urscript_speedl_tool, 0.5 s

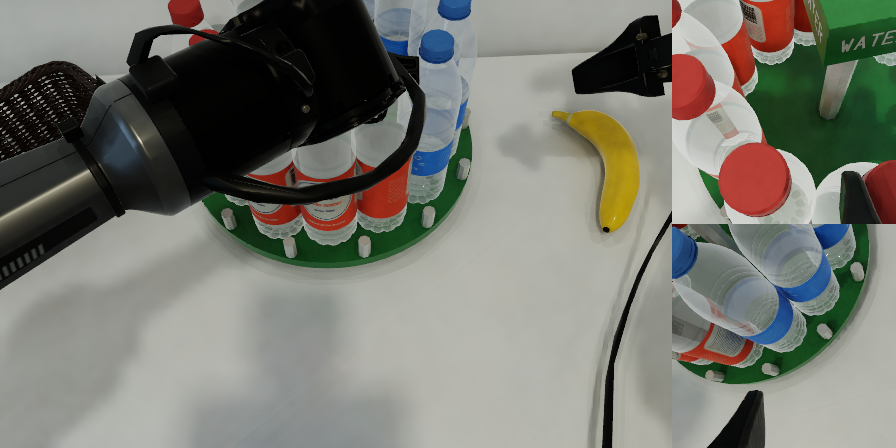R 231 336 359, -53 73 43, 83 34 44, 100. L -29 327 350, -5 72 69, 100 3 4, 31. Camera 587, -3 84 54, 100 4 0

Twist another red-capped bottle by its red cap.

speedl(in_tool([0.000, 0.000, 0.000, 0.00, 0.00, 0.00]), a=5) # right
rq_move(0) # right
speedl(in_tool([-0.049, -0.002, 0.032, 0.07, -0.06, -0.07]), a=5) # left
rq_move(135) # left
